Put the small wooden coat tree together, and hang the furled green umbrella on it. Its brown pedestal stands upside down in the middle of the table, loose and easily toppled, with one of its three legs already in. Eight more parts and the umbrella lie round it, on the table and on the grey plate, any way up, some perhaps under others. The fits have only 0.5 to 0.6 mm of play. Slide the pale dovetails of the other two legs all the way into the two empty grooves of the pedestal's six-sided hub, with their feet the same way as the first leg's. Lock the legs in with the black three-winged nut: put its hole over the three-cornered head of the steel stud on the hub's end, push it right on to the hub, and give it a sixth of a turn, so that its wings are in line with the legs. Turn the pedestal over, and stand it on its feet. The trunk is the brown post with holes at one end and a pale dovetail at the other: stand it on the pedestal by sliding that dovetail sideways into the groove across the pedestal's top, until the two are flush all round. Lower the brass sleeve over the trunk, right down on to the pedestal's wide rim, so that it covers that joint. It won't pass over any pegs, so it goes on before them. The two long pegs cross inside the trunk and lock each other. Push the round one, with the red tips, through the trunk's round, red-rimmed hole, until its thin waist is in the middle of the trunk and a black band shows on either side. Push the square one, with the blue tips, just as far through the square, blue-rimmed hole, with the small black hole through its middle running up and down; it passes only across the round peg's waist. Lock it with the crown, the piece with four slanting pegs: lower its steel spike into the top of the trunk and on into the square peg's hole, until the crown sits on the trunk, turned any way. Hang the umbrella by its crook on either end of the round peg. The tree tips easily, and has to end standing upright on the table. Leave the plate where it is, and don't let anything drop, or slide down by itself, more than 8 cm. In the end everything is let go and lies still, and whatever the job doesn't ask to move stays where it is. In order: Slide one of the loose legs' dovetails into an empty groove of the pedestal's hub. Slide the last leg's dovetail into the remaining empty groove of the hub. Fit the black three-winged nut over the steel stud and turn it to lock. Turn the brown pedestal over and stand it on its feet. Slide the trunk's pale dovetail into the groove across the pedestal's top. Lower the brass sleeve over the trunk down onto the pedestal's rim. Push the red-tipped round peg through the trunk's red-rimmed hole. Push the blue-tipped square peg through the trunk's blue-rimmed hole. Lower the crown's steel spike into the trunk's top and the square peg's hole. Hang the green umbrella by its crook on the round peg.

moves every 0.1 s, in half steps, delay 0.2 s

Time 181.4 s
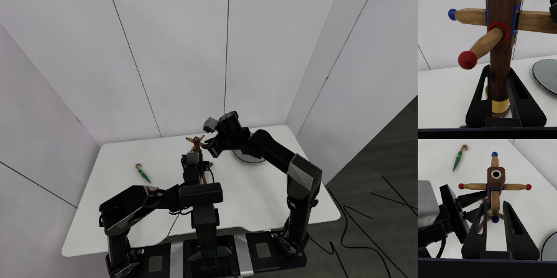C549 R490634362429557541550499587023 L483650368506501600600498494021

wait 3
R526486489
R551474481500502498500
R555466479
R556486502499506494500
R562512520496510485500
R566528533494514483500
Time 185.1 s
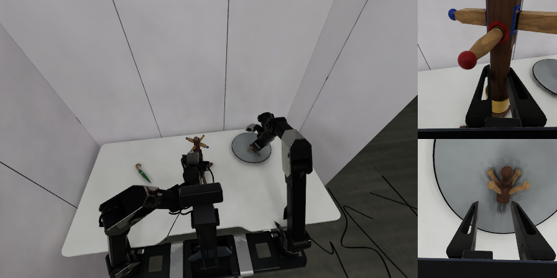C549 R557688398479594525575499566043 L483650368506501600600498494021

R514512504498502500500
R514512504
R514512504496502499500
R510510503
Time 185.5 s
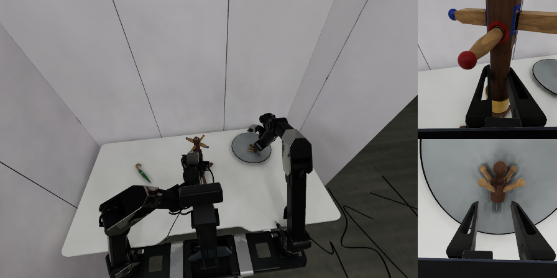C549 R560690399480595525576499566043 L483650368506501600600498494021

R506504503
hold
R504498501
hold
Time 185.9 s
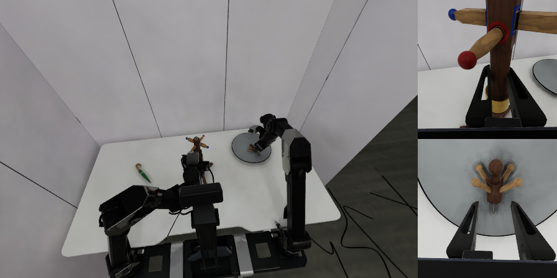C549 R561691400480595523576500565043 L483650368506501600600498494021

hold
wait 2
R496510503
R491520507
R491524505
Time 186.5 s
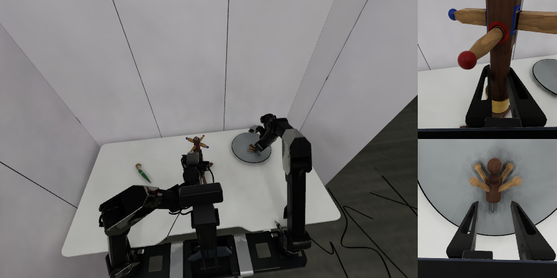C549 R561692400480595524576500565043 L483650368506501600600498494021

R490524503
R492520501
R492516501
R492516501
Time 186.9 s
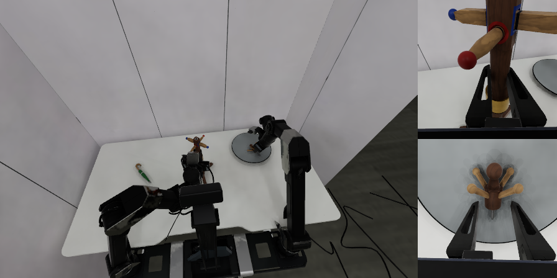C549 R560695401480595524576500565043 L483650368506501600600498494021

R492518503500500498500
R492518503
R494512499
R498506500
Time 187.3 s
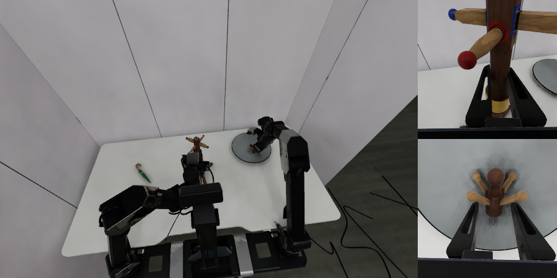C549 R559698402480595524576499565043 L483650368506501600600498494021

R498502500500500500460
R498502500500500500460
R498502500500500500470
R498502498500500500479
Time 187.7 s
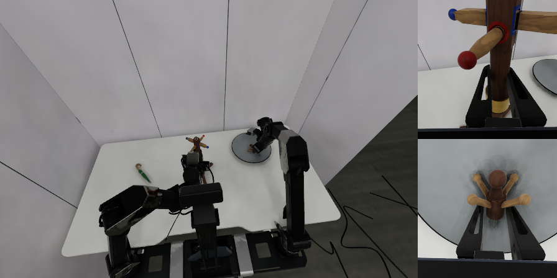C549 R559698402480595524576499565022 L483650368506501600600498494021

R498502498500500500479
R498502498500500500479
hold
hold
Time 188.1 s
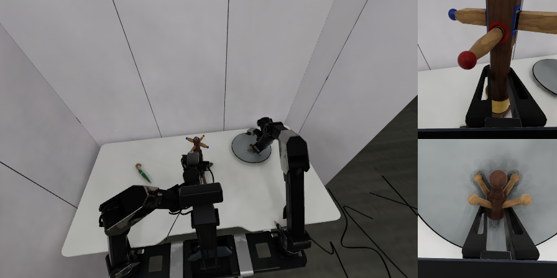C549 R559698402480595525576499565022 L483650368506501600600498494021

hold
hold
R489462505503500504490
R479426509507498507490
R446412525520496519490
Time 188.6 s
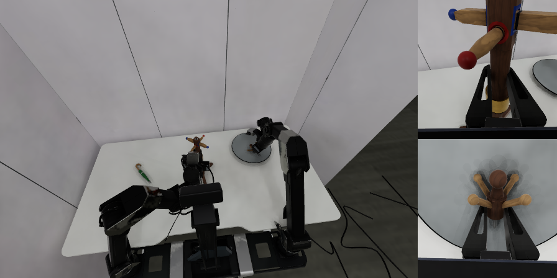C549 R558697401480595524576500565022 L483650368506501600600498494021

R421418534529494528490
R410426526528490530490
R411428520528488530490
R412422512526488530490
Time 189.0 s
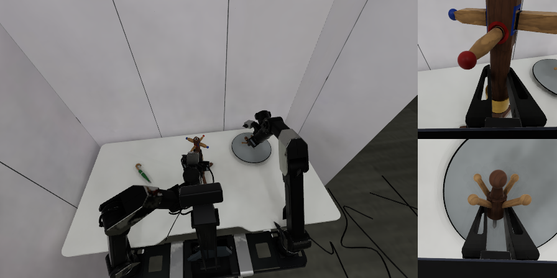C549 R545683406464587535574503568022 L483650368506501600600498494021

R413420504524486530490
R412418496524484531490
R415416491522482531490
R418414481520480531490
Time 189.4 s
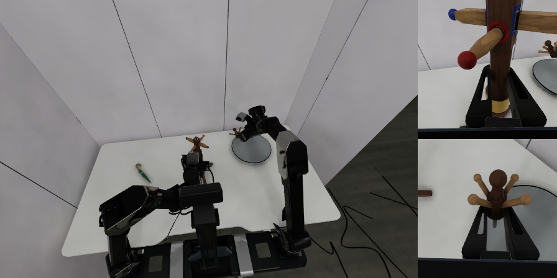C549 R527669408443570544566507575022 L483650368506501600600498494021

R420412477520480531490
R424408468520480531490
R427410460520478529490
R430410452518476529490
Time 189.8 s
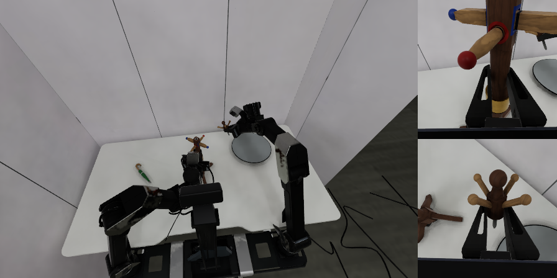C549 R511653404424550542554511584022 L483650368506501600600498494021

R433410447518474529490
R438412439519472527490
R442412434517472526490
R447414426515472526490
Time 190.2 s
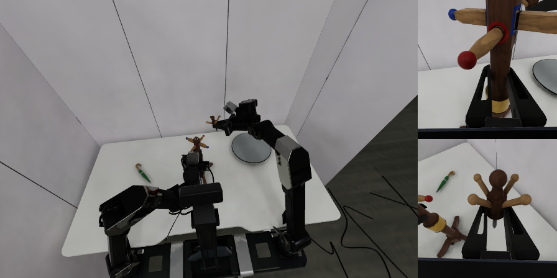C549 R497636394410529532536510593022 L483650368506501600600498494021

R450416421517470524490
R460434426513474520490
R470452441510480515490
R478466455509484511490
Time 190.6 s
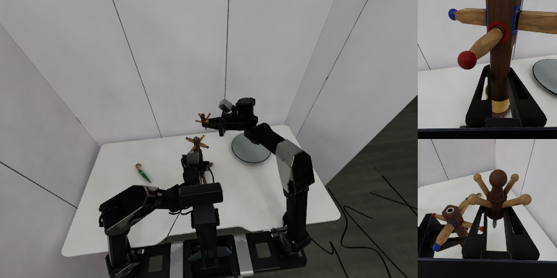C549 R487622380402512515516506598022 L483650368506501600600498494021

R483472463507488509490
R486476468505490507490
R490486472505492507490
R493496477503494506490
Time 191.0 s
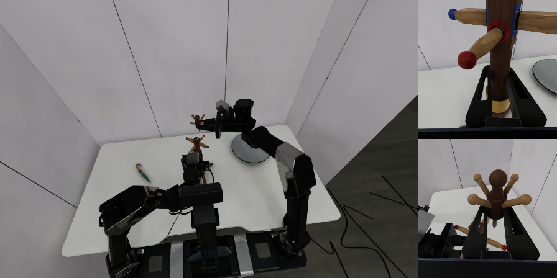C549 R483617372400505507507503600022 L483650368506501600600498494021

R494500481503494504490
R494500483504496503490
R496498483503496504490
R496498481503496504490
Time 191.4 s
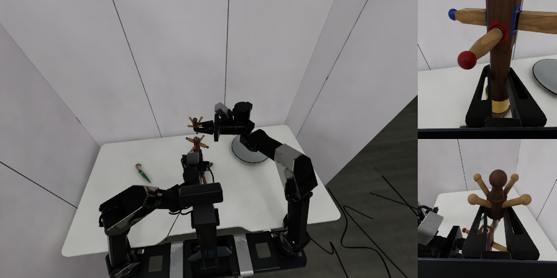C549 R482618369400503504504502600022 L483650368506501600600498494021

R496498483503496504490
R498496488
R501494494
R503492496
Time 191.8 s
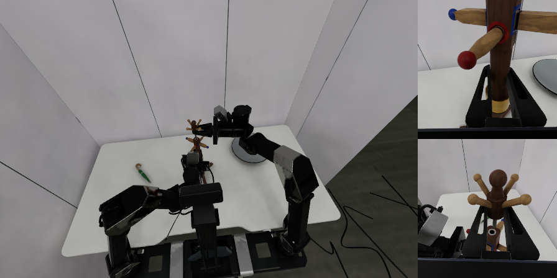C549 R481619367400501502502501600022 L483650368506501600600498494021

R503492496
R503492496
R502492498
R502494498
R500496500
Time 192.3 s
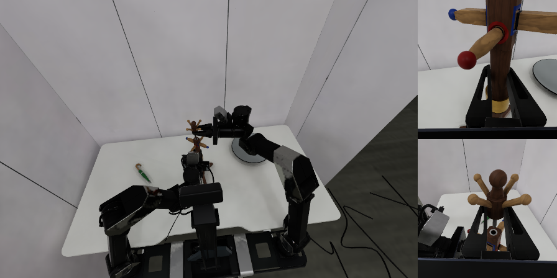C549 R481618366400500501501501600022 L483650368506501600600498494021

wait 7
R502508500
R502512500
R502518500
R502512500500502500490
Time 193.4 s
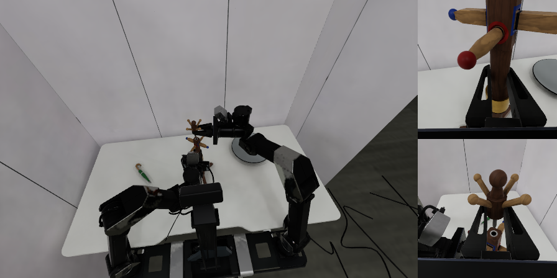C549 R481619366400500501501500600022 L483650368506501600600498494021

R502506500
hold
hold
hold
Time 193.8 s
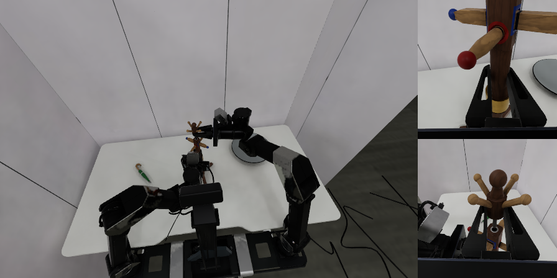C549 R481620366400500501501500600022 L483650368506501600600498494021

hold
R502502500
R502504502
R502508502
R502510502
R502514502
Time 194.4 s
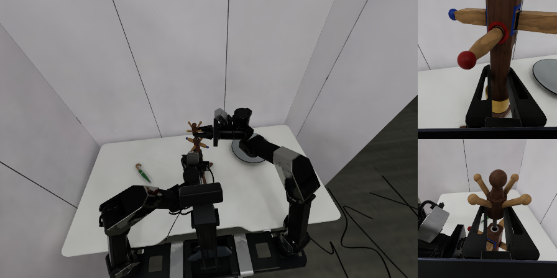C549 R481621366400499502502500600022 L483650368506501600600498494021

R500516502
R500514502
R500508502
R500504502
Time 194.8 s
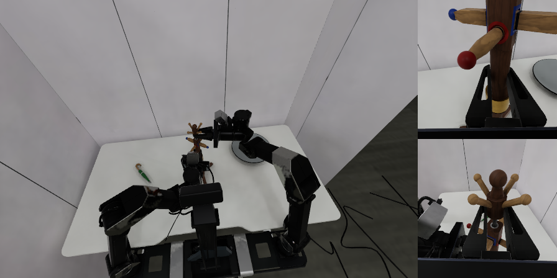C549 R481623366400499502502500600022 L483651368506501600600498494021

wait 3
R500512502497500496490
R498522502495500493490
R498524502
R498522502
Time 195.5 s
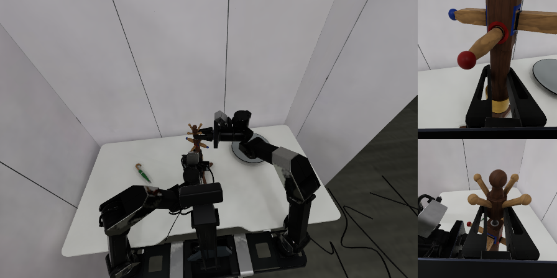C549 R481625366400502502502502600022 L483651368506501600600498494021

R500516500
R500514500
R500514500
R500514500
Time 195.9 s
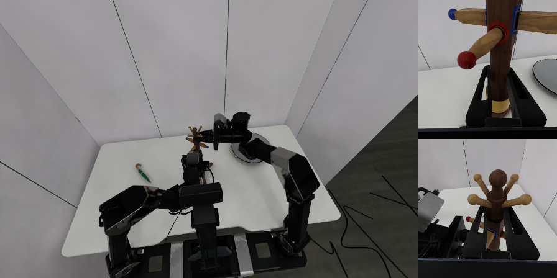C549 R481627366400502502502503600022 L483651368506501600600498494021

R500510500
R498506500
R500500500502500500490
R500494500504500503490
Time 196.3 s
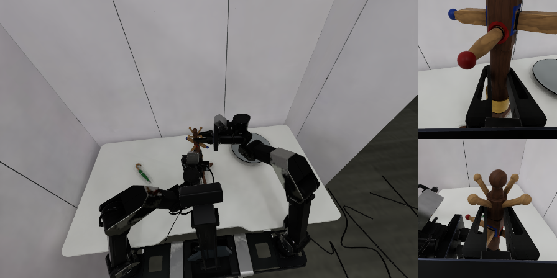C549 R481628366400501502502502600022 L483651368506501600600498494021

R500494500
hold
hold
hold
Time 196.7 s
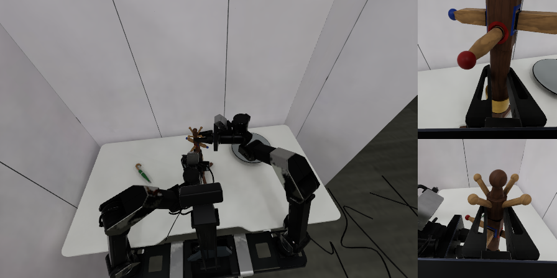C549 R481628366400501502502501600022 L483651368506501600600498494021

R500506500498500500490
R500512500496500497490
R500512500
R500508502
R500508502
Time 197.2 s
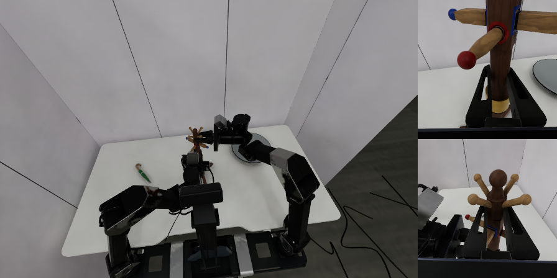C549 R481628366400501502502501600022 L483651368506501600600498494021

R500508500
R500508502
R500508502
R500508502
R500506502
R500506502
R500506500
R500506500
R500506500
R500504500
R498504500
R498504500
R498504500
R498504500
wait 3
R500502502500500500514
R500500500500500500514
R500500500500500500511 L503500496
R503476496507500505500 L503504494502500500490
R505466495511500508500 L503506494
